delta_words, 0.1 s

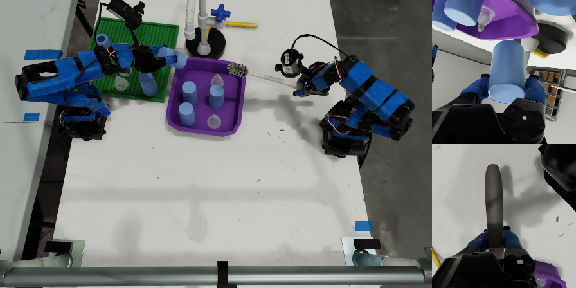R 223 590 349, -26 93 27, -13 24 -96, 11. L -106 543 419, 79 44 42, -56 26 78, 38. Camera 672, 2 94 33, 100 -2 0

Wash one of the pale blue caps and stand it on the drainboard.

R close 11 L left 24 down 19 away 16 tipnear 1 ccw 1 tipleft 14 close 38
